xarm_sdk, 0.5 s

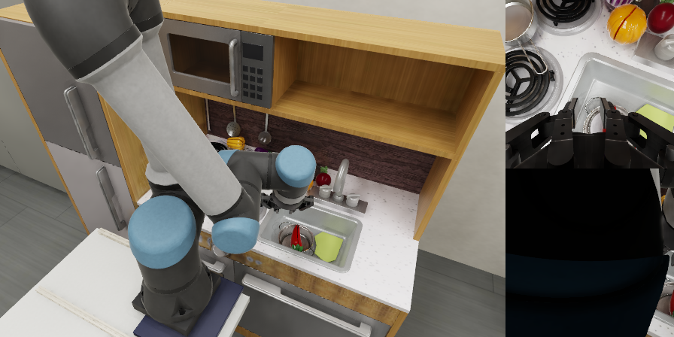R 312 -124 55, 41 19 -89, 39 -92 -2, 28. Camera -283 -314 715, 69 33 -64, 43 -90 0
arm.set_servo_cartesian([312.0, -123.8, 55.1, -178.8, -26.6, 22.2])
arm.set_gripper_position(281)

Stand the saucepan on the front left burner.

arm.set_servo_cartesian([389.1, 10.8, 84.5, -176.3, -15.8, 10.7])
arm.set_gripper_position(264)
